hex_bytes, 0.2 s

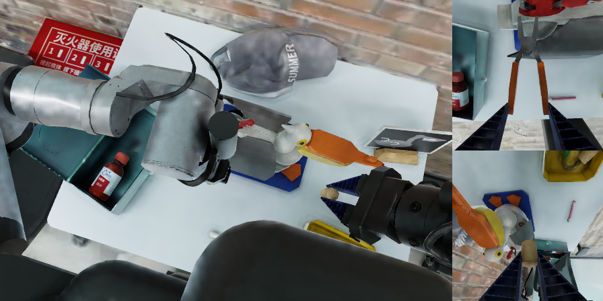R 182 661 97, -43 85 30, -44 9 -89, 22. L -53 715 146, 2 100 3, 94 -1 -33, 59. Camera 872, 0 97 26, 100 0 0

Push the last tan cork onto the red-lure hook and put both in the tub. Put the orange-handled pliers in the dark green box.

800800800800800800FFF81680C8168137FC7EE760
